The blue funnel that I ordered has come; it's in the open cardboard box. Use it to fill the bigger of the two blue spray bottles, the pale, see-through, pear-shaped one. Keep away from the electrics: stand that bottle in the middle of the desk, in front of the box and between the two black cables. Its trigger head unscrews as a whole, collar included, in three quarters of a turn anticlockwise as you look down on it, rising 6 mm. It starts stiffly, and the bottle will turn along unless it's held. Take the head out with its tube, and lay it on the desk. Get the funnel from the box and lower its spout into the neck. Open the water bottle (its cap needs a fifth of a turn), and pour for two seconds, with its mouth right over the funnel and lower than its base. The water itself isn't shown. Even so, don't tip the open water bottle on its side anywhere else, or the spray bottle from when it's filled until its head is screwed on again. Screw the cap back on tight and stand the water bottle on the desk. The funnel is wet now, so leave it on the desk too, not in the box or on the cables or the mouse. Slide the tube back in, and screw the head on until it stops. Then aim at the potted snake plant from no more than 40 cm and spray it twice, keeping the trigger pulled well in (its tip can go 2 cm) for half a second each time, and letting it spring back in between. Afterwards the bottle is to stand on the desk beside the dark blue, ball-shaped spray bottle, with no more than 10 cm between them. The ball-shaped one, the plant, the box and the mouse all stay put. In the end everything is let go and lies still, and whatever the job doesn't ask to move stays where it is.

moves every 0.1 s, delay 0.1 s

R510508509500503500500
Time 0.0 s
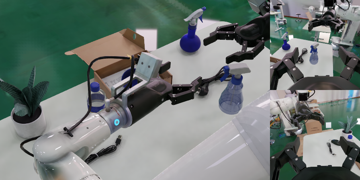C546 R551667447412511454455512589095e674657455 L535669434569513571572489432095e491658319

R520516518500506500500
R533527527498511498500
R540533533498514498500e533490477
R544539535498516497500
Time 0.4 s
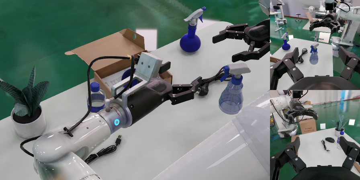C546 R559672456407510464465510593095e680656450 L535669434569513571572489432095e491658319

R544538536499517498500
R544538534499517498500
R543538531499517499500
R539542527500517499500
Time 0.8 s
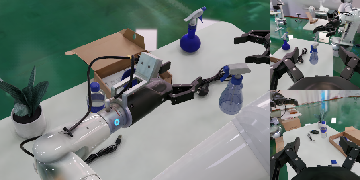C546 R577686472401511488489509599095e690655440 L535669434569513571572489432095e491658319

R536547523501517499500e506515473
R527555514501516499500
R520560506500514499500
R512562499501512499500
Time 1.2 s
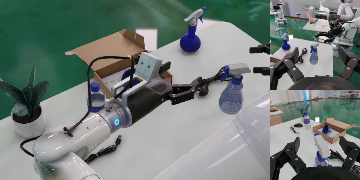C546 R590706481402513512513504599095e690662429 L535669434569513571572489432095e491658319

R506561495502511498500
R502550494501509498500
R501541495501508498500
R499520498501504500500
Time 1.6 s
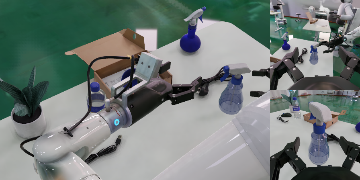C546 R594729481405517527527500596095e683673422 L535669434569513571572489432095e491658319

R498505498
R498497501
hold
Re504498498
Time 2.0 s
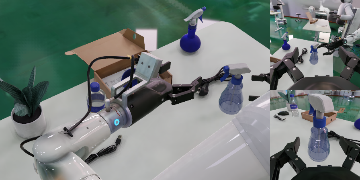C546 R594733480406516529530500596095e680676422 L535669434569513571572489432095e491658319

Re504498498
hold
hold
hold
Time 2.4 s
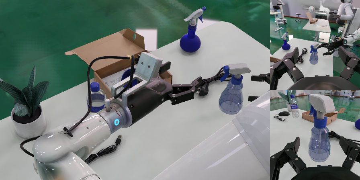C546 R594733480406516529529500596095e680676422 L535669434569513571572489432095e491658319

hold
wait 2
R492501503500500500486
R484503506500500500486
R478504507500499501489
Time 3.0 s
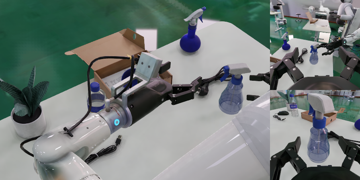C546 R592733481406517529529499596088e680676423 L535669434569513571572489432095e491658319

R475505507
R476501507 Le497493497
R479501504 Le496492496
R488502501 L498499500
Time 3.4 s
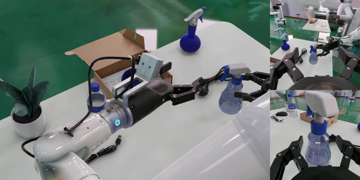C546 R584735485405516528529499596081e676678425 L535669434570513571572489431095e490657319

R495500499 L498499501
R499500498499500501460
R499500498499500501460
R498499498500500500460
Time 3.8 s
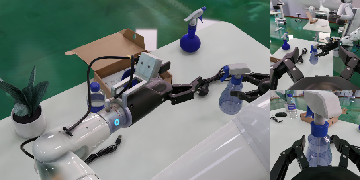C546 R582735485405516528529500596062e675679425 L535669434569513571572489432095e490656318

R498499499500500500460
R500500498500500501460e499500502
R500499499500500501460
L494505502505503513474
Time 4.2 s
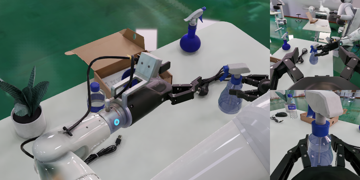C546 R582735485405515529529500596054e675679425 L535669434569513571572489432095e489656319

L489510505511505525474
L481512510516509537482
L477516511519514546500
R497486498500498500490 L474515513521518548500e481473530
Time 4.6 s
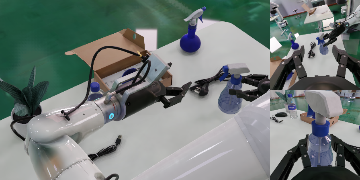C546 R582735485405515529529500596054e677677424 L528677436567533566555539426070e485651326

R493472497500497500490 L475515514520520547500e484471527
R483465494500495499490 L473513514518522546500
R474467488500493499490 L474513514518526546500
R461480484501491499490 L477514514516529543500
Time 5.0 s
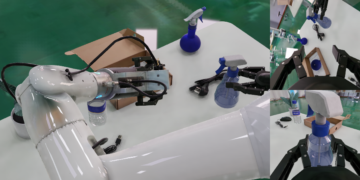C546 R574721482404515522522501598054e683673423 L518685441556559558487575436070e480641339

R452496482501491499490 L477514514514531542500e493471532
R446498484501491500490 L482511513511527534500e495471524
R444494486501491502490 L482505513509521527500
R443494486502491502490 L490501507504511514500
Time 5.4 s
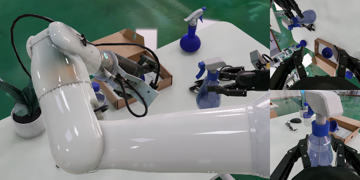C546 R554722474402517508508501600054e679674429 L509691445543576550430562465070e478633349

R442494486501492501490 L499499503501503503500
R443499486501493501490 Le498489495
R443504486502493502490 Le497487492
R452507488501495502490 L496496501
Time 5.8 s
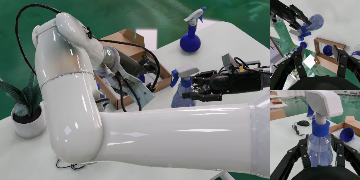C546 R533726467402518498498500600054e666679435 L510692445542577548427561467070e478629350

R459503489500496502490 L497496501
R477499493500498502490
R490496497 Le499495498
R497496500 Le499495498
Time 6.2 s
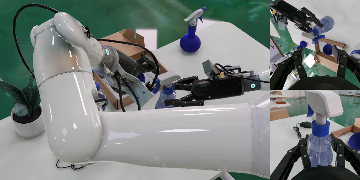C546 R523727465401516495494500600054e656683438 L509692445542577549428561467070e477628349

R498497500 L499498501
R498497500
R498497500
R498496500
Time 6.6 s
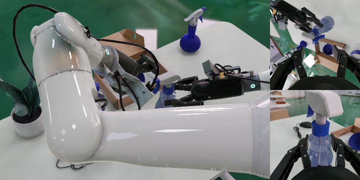C546 R523727465401516495494500600054e656683438 L509691446542576549428561467070e477627348

R498496500
R498496500
R498496500
R498496500
R498497501
R499498501
R498497500
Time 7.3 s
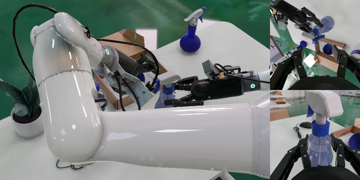C546 R523727465401516495494500600054e656683438 L509691446542576549428561467070e477627348

R498496500
R498497500
R498498500
R498497500
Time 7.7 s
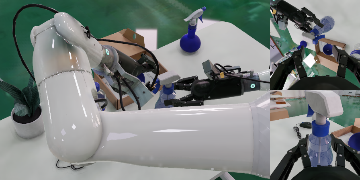C546 R523727465401516495494500600054e656683438 L509691446542576549428561467070e477627348

R498496500
R498496500
R498506500
R498515500
R496516499499499502490 L502501502501511508487
R494510498 L505503505503521516487e502480523
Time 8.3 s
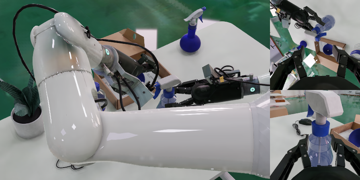C546 R524734465402517494494500600054e652684438 L509692445541578547423557472066e478625352

R494501499 L510502510505532523491e505472536
R495497499 L510499513506540527500
R497497499 L511499514505543528500
R497497499 L513501513504544527500
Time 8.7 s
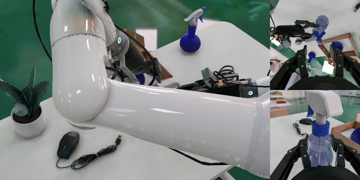C546 R523735465401515494494500600054e647684439 L511694448534587535406530516057e480617364

R494496493506497496490 L513502513503545525500e525469547
R490494487511494491490 L513503512501546525500e529468544
R493494488514493489490 L512508514501532518500
R495499492515494489490 L511517512501520511500
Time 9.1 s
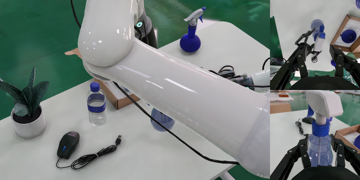C546 R519733460403523489487493599054e653682440 L515697452519596521430498571057e489607381

R498498499510496494490 L505515505500509505500
R500496505504499499490 L503506501e503497503
R500499505 Le501494500
R499499502 L500498502
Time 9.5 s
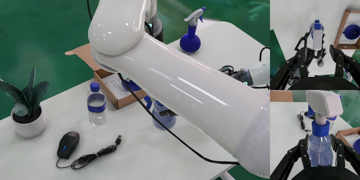C546 R518733459406532488482483597054e657678444 L518701454515597519439494579057e492607385

R499499502 L499498501
R499498501
R498497500
R498497500
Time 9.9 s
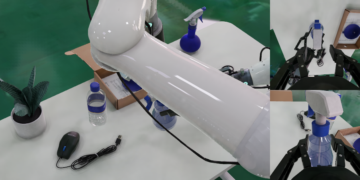C546 R519733459406532488482484597054e657678444 L517701454515597520439493579057e492606385

R498498500
R498498501
R498498501
R498497500
R498497500
R498497500
R498497500 L502508501500501500487
R498497500 L503515502499501500487
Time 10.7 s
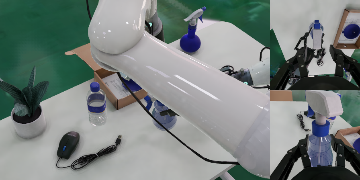C546 R519733459406532488482484597054e657678444 L517701454515597520439493579055e492607385

R498497500 L505524502499500499492
R498497500 L506527504e500507502
R498497500 L506529503e501506502
R498497500 L506525505
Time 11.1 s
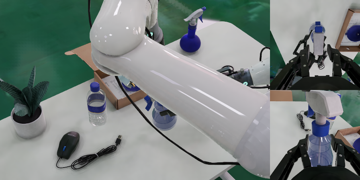C546 R519733459406532488482483597054e657678444 L519710455515597519440494580045e492610386

R498498500 L505515504
L502507500
L501501501500500500460
L501501500500500500460
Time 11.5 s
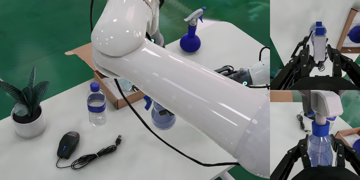C546 R518732459406532488482483597054e657678444 L520715456515597519440494580039e493612387

L501501500500500500467
L501501500500500500475
L501501500500500500475
L501501500500500500475
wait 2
L501501499498490498490
L501501499497481496490
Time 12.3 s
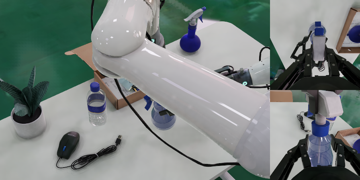C546 R518733459406532488482483597054e657678444 L520715456515597519437494578026e493612387

L501500499495467493490
L501500499492454491490
L501499499492452490490
L502499499492453491490
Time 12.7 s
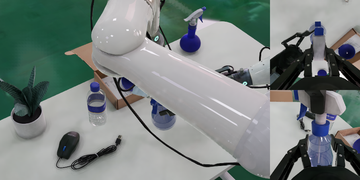C546 R518733459406532488482483597054e657678444 L519715457515597519405508532026e493611387

L502499498493453491490
L502500498493452490490
L502499499493452490490
L503499499492452490490
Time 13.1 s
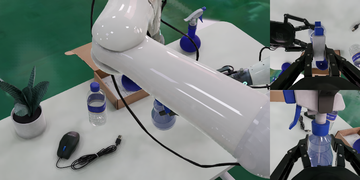C546 R518733459406532488482483597054e657678444 L519714456514597520412521458026e493609387

L503499499492453490490
L503499499492453490490
L504499499492452490490
L504500499493452490490
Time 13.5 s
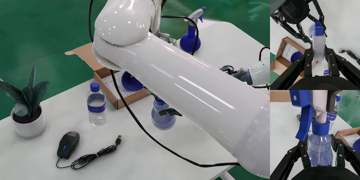C546 R518733459406532488482483597054e657678444 L519714456514597519469522408026e494607387

L504499499493452490490
L504499499492452490490
L504499500492453490490e502502503
L504499500493453490490e501504502
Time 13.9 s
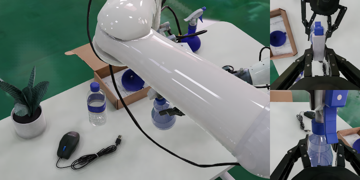C546 R518732459406532488482483597054e657678444 L519714456514597518552509415026e494605388

L504500499493452490490
L504500499493452490490
L503499500492452490490
L503499500492453490490
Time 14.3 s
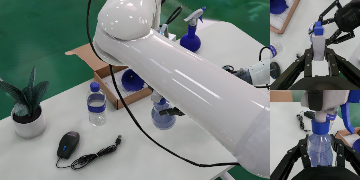C546 R518733459406532488482483597054e657678444 L519714456515597518596490474026e495604388

L503499501493452490490
L502499501493451491490
L502499500493452491490e499502499
L502499500493453490490e498504499
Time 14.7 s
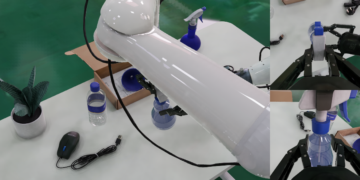C546 R518733459406532488482483597054e657678444 L519713456515597519590479539026e495603388

L502501499494461491490
L502501500495469493490
L501500500497484497530
L501500500499497500530
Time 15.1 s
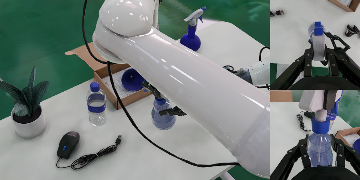C546 R518733459406532488482483597054e657678444 L520713456515597519554476580027e495603388

L501499500500500500525
L500499501501500500507
hold
L498499502
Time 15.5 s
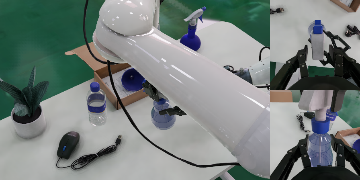C546 R518732459406531488482483597054e657678444 L520714455516597518553476581054e495603388

L498499501
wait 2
L498489500
L496479498
R502500502499506503490 L495469496
